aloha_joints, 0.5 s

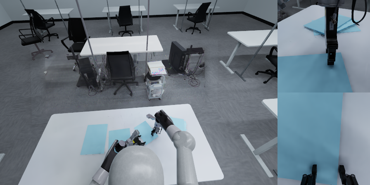R joints 88 9 -129 -34 90 62 37, 541 -149 18, -7 11 -99, 56 -82 -13, 44. L joints -16 14 29 -86 -1 31 -34, 480 -24 17, 48 -70 -54, -82 -57 0, 69. Camera -45 -22 1183, 70 2 -71, 1 -100 -2
[-0.275, 0.243, 0.502, -1.496, -0.026, 0.538, -0.595, 1.00, 1.540, 0.159, -2.260, -0.600, 1.568, 1.081, 0.652, 0.64]

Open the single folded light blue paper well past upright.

[-0.279, 0.238, 0.502, -1.491, -0.024, 0.538, -0.593, 1.00, 1.541, 0.160, -2.257, -0.606, 1.572, 1.083, 0.649, 0.64]
